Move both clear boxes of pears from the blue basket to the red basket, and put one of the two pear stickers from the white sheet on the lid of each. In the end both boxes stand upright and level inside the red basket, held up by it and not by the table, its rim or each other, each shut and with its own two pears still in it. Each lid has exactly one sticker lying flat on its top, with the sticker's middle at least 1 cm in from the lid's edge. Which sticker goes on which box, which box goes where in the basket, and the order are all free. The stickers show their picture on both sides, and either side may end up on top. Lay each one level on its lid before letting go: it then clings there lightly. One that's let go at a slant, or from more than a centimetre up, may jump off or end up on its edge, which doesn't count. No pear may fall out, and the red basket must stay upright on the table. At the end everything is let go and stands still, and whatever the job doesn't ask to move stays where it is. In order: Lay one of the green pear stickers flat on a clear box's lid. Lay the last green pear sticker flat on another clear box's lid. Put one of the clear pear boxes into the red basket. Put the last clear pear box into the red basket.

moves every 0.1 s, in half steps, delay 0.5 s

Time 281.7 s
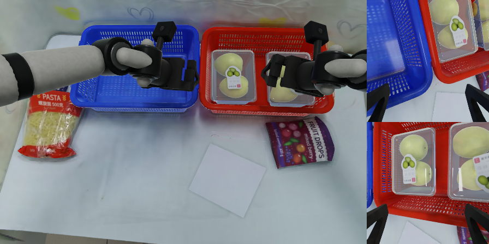C568 R548656343469583546592538495089e584567257 L490658346542586530590466472088e423568283

R500490506 L486498505
R498490506 L486498505
R498490506 L486500505
R498490506 L488502505
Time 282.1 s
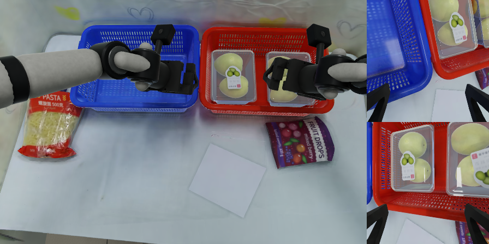C568 R549656341469583546592538495089e585566255 L490658343542586530590466471088e422567282

R498490506 L488502505
R498490506 L492500504
R498492504 L492500504
R500496502 L492500504
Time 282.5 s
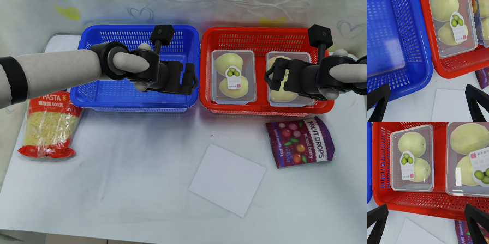C568 R549656341469583547592538495089e585566254 L489658343542586530590466472088e421567282

L494500504
L496500502
hold
hold
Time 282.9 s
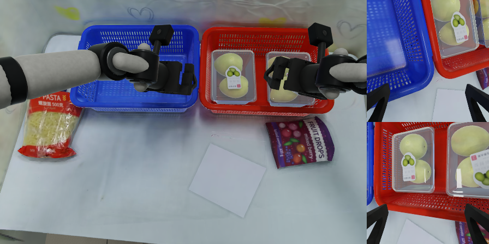C568 R549655342469582548592538495089e585566254 L489658343541586530590466472088e421567282

hold
hold
hold
hold
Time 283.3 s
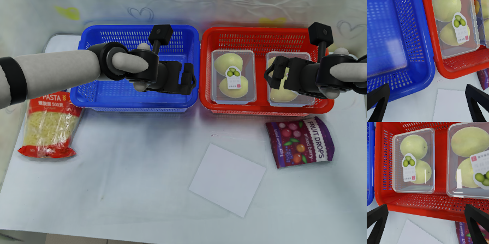C568 R549654342469582548592538495089e585565254 L488658344541586531590467472088e421567282

hold
hold
hold
hold
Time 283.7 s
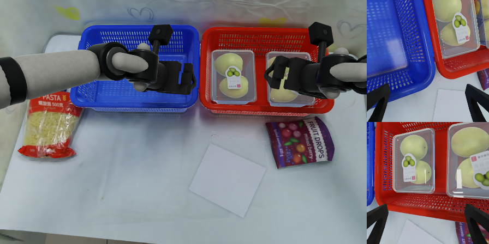C568 R549654342469582548592538495089e585565254 L488658344541586531590467472088e421567282

hold
hold
hold
hold
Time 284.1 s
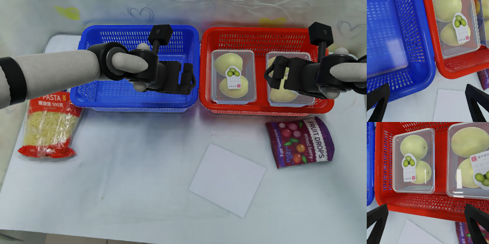C568 R549654342469582548592538495089e585565254 L488658344541586531590467472088e421567282

done
